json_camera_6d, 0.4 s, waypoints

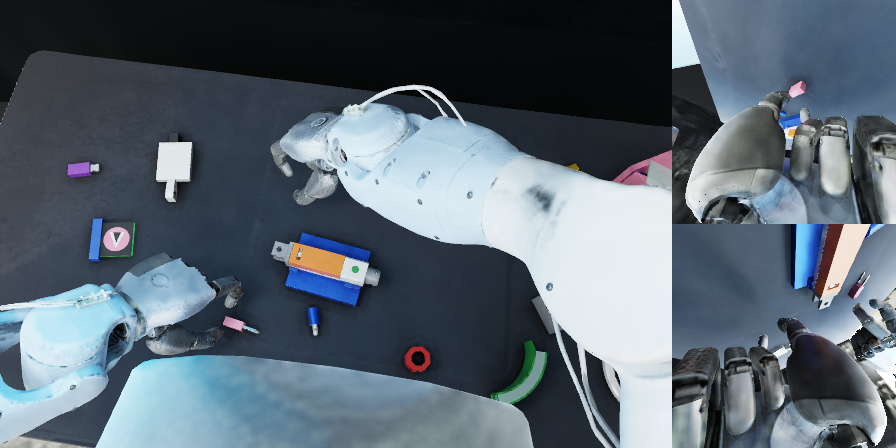R -60 -60 777, -20 44 88, 33 87 -36, 29, tips -53 -74 198, -50 -109 198, -27 -76 98, -7 -80 92, 11 -87 83. L -156 127 722, 24 40 88, 32 -89 32, 29, tips -48 77 197, -47 115 197, -22 76 100, -3 78 94, 16 85 83. Camera 773, 0 -33 -94
{"right": {"position": [-0.060, -0.060, 0.777], "rotation": [0.925, -0.215, 0.313, 0.325, 0.873, -0.362], "gripper": 0.029, "thumb": [-0.053, -0.074, 0.198], "index": [-0.050, -0.109, 0.198], "middle": [-0.027, -0.076, 0.098], "ring": [-0.007, -0.080, 0.092], "little": [0.011, -0.087, 0.083]}, "left": {"position": [-0.156, 0.127, 0.722], "rotation": [-0.917, -0.202, 0.343, 0.316, -0.894, 0.316], "gripper": 0.029, "thumb": [-0.048, 0.077, 0.197], "index": [-0.047, 0.115, 0.197], "middle": [-0.022, 0.076, 0.100], "ring": [-0.003, 0.078, 0.094], "little": [0.016, 0.085, 0.083]}}

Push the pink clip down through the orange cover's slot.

{"right": {"position": [-0.060, -0.060, 0.777], "rotation": [0.926, -0.213, 0.313, 0.324, 0.874, -0.363], "gripper": 0.031, "thumb": [-0.053, -0.074, 0.198], "index": [-0.049, -0.109, 0.198], "middle": [-0.027, -0.076, 0.098], "ring": [-0.007, -0.080, 0.092], "little": [0.011, -0.087, 0.083]}, "left": {"position": [-0.150, 0.141, 0.758], "rotation": [-0.918, -0.202, 0.342, 0.315, -0.895, 0.316], "gripper": 0.031, "thumb": [-0.048, 0.077, 0.197], "index": [-0.047, 0.115, 0.197], "middle": [-0.022, 0.076, 0.100], "ring": [-0.003, 0.078, 0.094], "little": [0.016, 0.085, 0.083]}}
